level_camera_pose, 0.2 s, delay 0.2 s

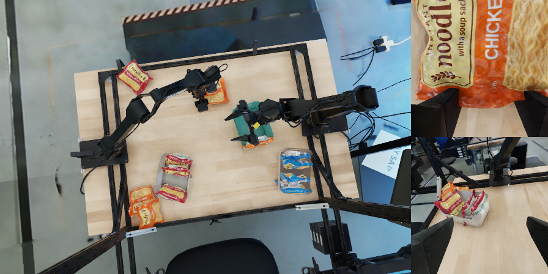R 99 1196 208, -88 37 -29, -24 18 95, 79. L -24 1434 404, 7 100 0, 23 -2 -97, 49. Camera 1448, 0 99 15, 100 0 0
R525799302412537471476518595079 L494858351507600500523498403049

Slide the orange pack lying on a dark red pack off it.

R525799302412537471476518595080 L492855351507600500523498403050
